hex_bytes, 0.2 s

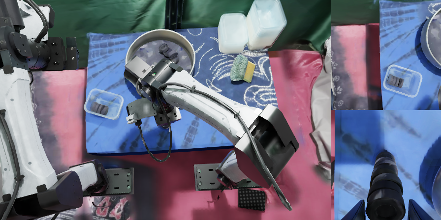R -10 757 226, 2 100 -1, -29 1 96, 40. L -266 563 311, -1 89 46, 100 -1 3, 98. Camera 869, -1 95 30, 100 1 0

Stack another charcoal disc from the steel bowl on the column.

8048077DF7F480580071B800800800800800800000
